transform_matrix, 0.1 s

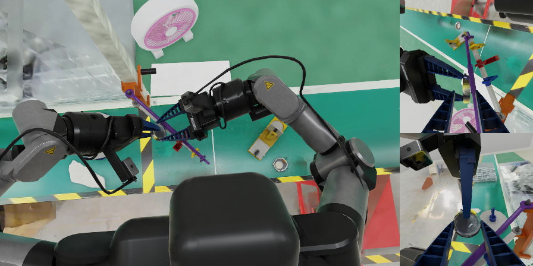R 289 82 303, -26 92 -28, 96 23 -13, 44. L 285 112 316, 7 -67 -74, -25 71 -66, 33. Camera 129 3 1147, 17 -1 -99, -8 -100 0
right matrix: 0.054 0.965 -0.258 0.289 0.308 0.230 0.923 0.082 0.950 -0.130 -0.284 0.303; gripper: 0.044
left matrix: -0.967 -0.247 0.065 0.285 -0.226 0.707 -0.671 0.112 0.119 -0.663 -0.739 0.316; gripper: 0.033

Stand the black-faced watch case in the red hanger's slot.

right matrix: 0.054 0.965 -0.258 0.289 0.308 0.229 0.923 0.082 0.950 -0.130 -0.285 0.303; gripper: 0.000
left matrix: -0.966 -0.250 0.063 0.285 -0.226 0.705 -0.672 0.109 0.123 -0.663 -0.738 0.313; gripper: 0.029
